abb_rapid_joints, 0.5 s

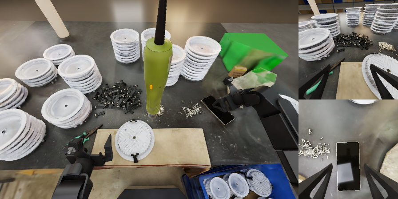R joints -53 33 30 -51 -46 27 71, 617 -344 58, 38 19 -90, 44 -90 -1, 80. L joints 2 -5 3 120 5 0 -55, 439 229 100, 92 0 -39, -1 -100 -1, 100. Camera 329 35 539, 54 -2 -84, -2 -100 1
T_ROB_R: MoveAbsJ [-53.2,32.6,29.8,-51.4,-46.2,26.8,71.4], vmax, fine, tool0;
T_ROB_R: g_MoveTo 80.2;
T_ROB_L: MoveAbsJ [1.8,-5.3,2.5,119.6,5.2,-0.2,-54.5], vmax, fine, tool0;
T_ROB_L: g_MoveTo 99.6;

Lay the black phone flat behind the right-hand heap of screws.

T_ROB_R: MoveAbsJ [-52.0,35.8,31.7,-55.0,-49.5,27.3,71.2], vmax, fine, tool0;
T_ROB_R: g_MoveTo 99.7;
T_ROB_L: g_MoveTo 99.3;
